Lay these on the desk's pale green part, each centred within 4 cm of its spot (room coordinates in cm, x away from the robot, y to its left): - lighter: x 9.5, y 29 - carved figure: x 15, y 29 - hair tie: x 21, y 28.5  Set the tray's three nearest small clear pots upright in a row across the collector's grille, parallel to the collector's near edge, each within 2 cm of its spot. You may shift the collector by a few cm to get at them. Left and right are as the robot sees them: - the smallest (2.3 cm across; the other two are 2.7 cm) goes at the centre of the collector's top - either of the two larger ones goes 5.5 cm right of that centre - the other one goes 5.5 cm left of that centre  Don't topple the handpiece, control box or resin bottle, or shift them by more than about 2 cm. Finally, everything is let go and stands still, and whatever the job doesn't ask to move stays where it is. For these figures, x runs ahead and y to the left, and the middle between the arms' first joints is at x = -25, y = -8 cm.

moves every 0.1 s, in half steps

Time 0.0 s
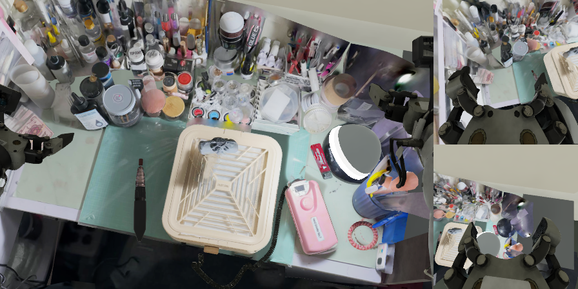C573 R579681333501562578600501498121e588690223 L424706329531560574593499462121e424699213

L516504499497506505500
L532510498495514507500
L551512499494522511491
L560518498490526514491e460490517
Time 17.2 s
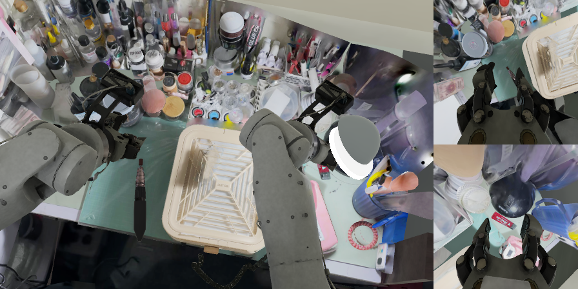C573 R562744328556579524569471434069e537689234 L462724327526586543586499449041e384658251

R520476521499474472510e500506490
R516482511499474474506e498516478
R503496491500476478509
R501500482502476477507
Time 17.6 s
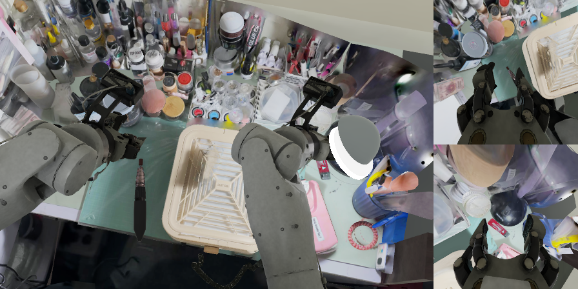C573 R564741329564568535574458447080e537691230 L462724327526586543586499449041e384658251

R501506482502484486500
R501508484501492492505
R502504487501494494500
R500506488501492494500
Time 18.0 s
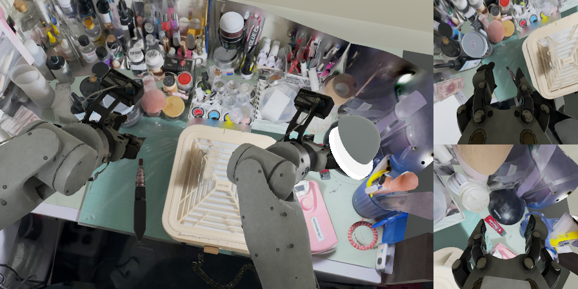C573 R563742327566564541575454452086e538695224 L462724327526586543586499449041e384658251

R500506488501492494500e517514479
R500504486501494494500e519514480
R505502491501496494500
R503502495
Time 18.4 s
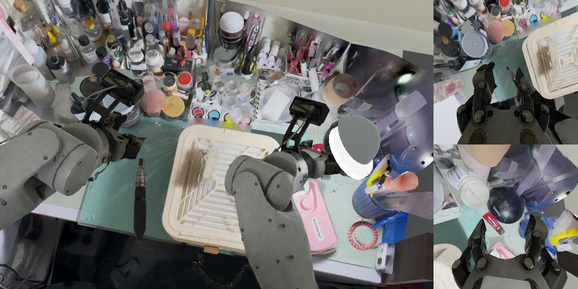C573 R563743325566561543575451455086e540697221 L462724327526586543586499449041e384658251

hold
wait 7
R510512508499502506500
R519524517500504512500
R528528521500506514500
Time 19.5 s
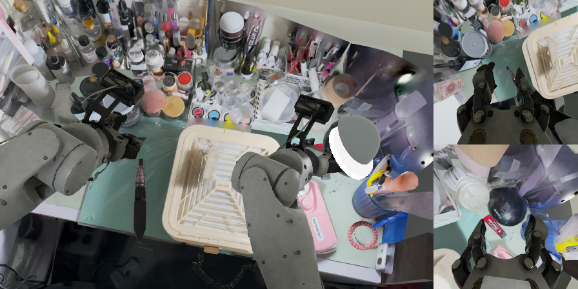C573 R565746327563564543577455454086e541697223 L462724327526586543586499449041e384658251

R528528521500504514500
R523526516500504510500
R520526511499504506500
R509522505
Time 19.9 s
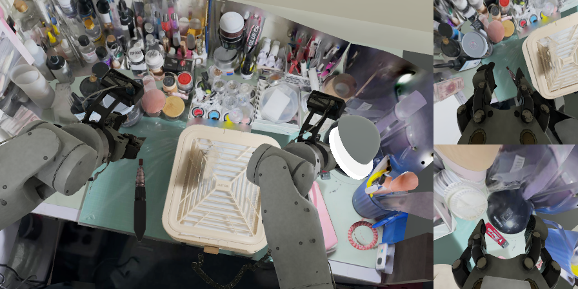C573 R569751330560568542578461452086e543695226 L462724327526586543586499449041e384658251

R506518501
R496512490e509504494
R491506481e507510484
R488502480
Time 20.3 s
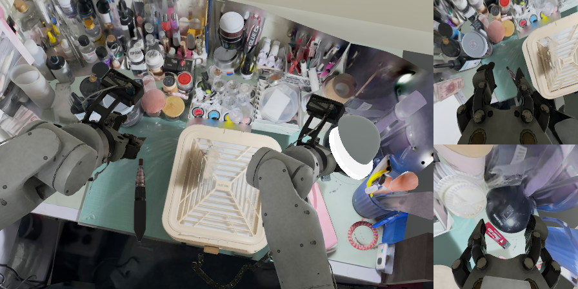C573 R568752328560568541578461452086e544696225 L462724327526586543586499449041e384658251

R488502478
R488502478
R488502478
R488502478
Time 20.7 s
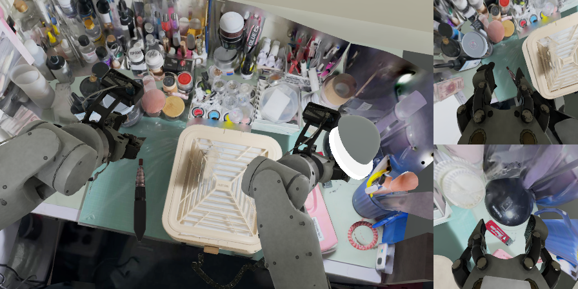C573 R566752324560568541578461452086e543698221 L462724327526586543586499449041e384658251

R488502478
R492488491498500502500
R497472505499500504500
R491488516499502516500
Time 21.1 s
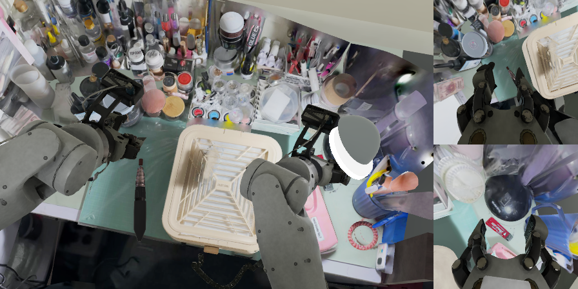C573 R564750322558571541579463452086e543698220 L462724327526586543586499449041e384658251

R480516516495504527500
R477530510493508532505
R475530508493510532505
R480518499493512530506
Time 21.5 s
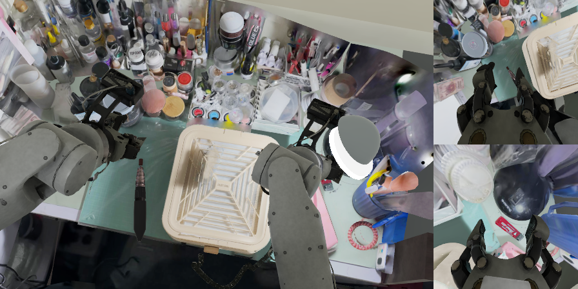C573 R560755324544583534583478449091e542696224 L462724327526586543586499449041e384658251

R481508495493516528500
R484492489494522523505
R487482482494526521500e498492514
R491476483495522515500e495494509
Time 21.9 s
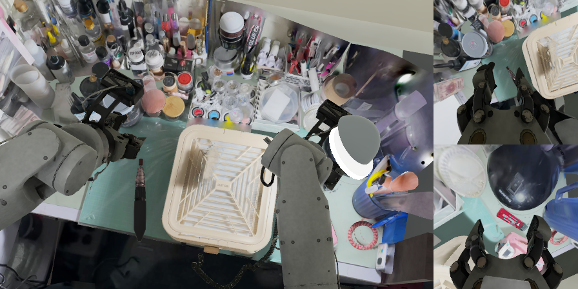C573 R558754320534591523577487437096e541695227 L462724327526586543586499449041e384658251

R498474486495518509500
R495486493497510507500
R494494501
hold
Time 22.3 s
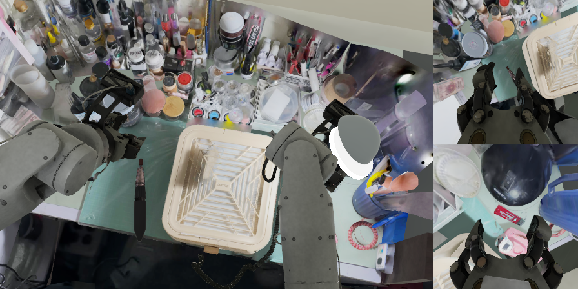C573 R558752319533592520573488433096e540694228 L462724327526586543586499449041e384658251

R496500501
R496500501
R496500501
R496500501
R496500501
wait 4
R504502497504506501500
R510506496508514501500
R509506494506514501500
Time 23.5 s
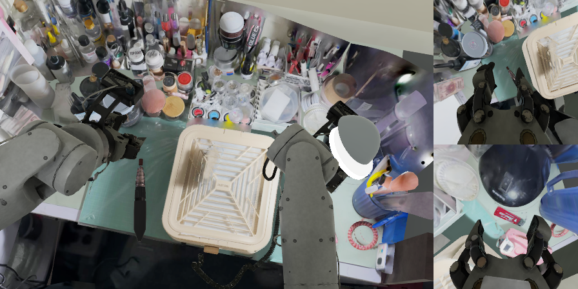C573 R559752318533592521569491428096e539694227 L462724327526586543586499449041e384658251

R507508493506512501500e476500488
R509506494509514503500e473498486
R502508489507514503500
R507508493506514501500
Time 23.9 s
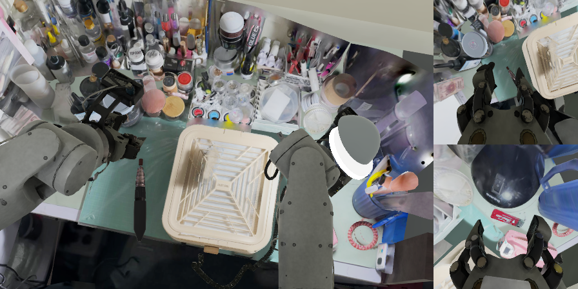C573 R560753318535591523562496422096e536694225 L462724327526586543586499449041e384658251

R507510493507514503500
R507508493506512501500
R505508495504508501500
R503512495502506502500
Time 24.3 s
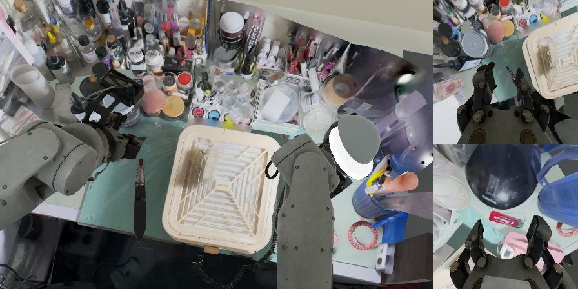C573 R561755317535590524556500417096e535695223 L462724327526586543586499449041e384658251

R505510495
R501514496
R500516498
R500514498
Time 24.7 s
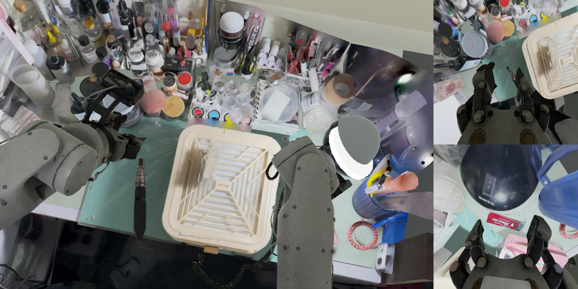C573 R562757317535590524555500417096e535695223 L462724327526586543586499449041e384658251

R502510498
R502508498
R502508498
R502508498
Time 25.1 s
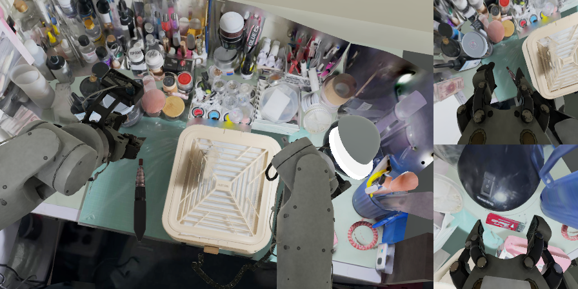C573 R562759317535590524555500417096e535695223 L462724327526586543586499449041e384658251

R502510498
R502510500e492496501
R502510498e492496501
R498510498
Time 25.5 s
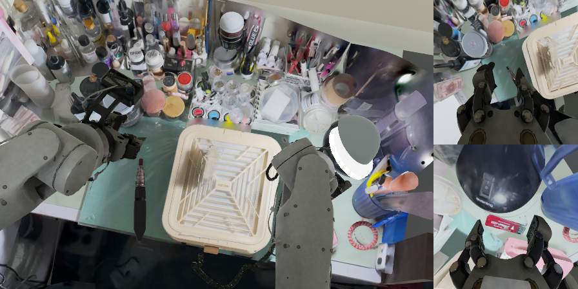C573 R562760317536590524555501417097e534694224 L462724327526586543586499449041e384658251

R497512496
R500500500500500500500
R500500500
hold
